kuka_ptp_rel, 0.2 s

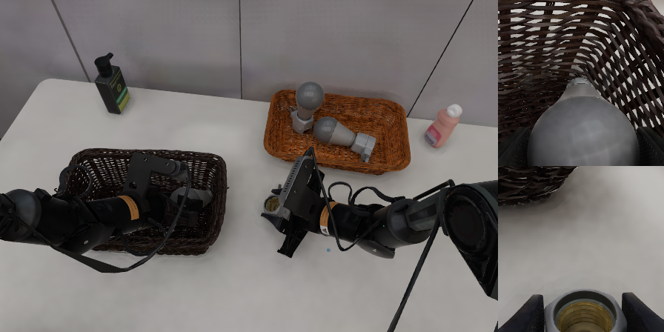R joints 19 119 -43 -51 -43 -5, 345 -53 42, 40 73 -55, 91 -27 30, 44. L joints -30 101 -27 9 -25 -31, 308 110 76, 59 -42 -69, -27 -91 32, 58. Camera 0 -57 675, 56 8 -83, 15 -99 0

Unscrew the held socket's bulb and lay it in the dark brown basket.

R: PTP_REL {A1 -3.39, A2 2.26, A3 -0.02, A4 -5.78, A5 -7.09, A6 5.65}
R: GRIP(41.0)
L: PTP_REL {A1 1.32, A2 -0.19, A3 -2.13, A4 16.65, A5 4.87, A6 -15.40}
L: GRIP(57.2)
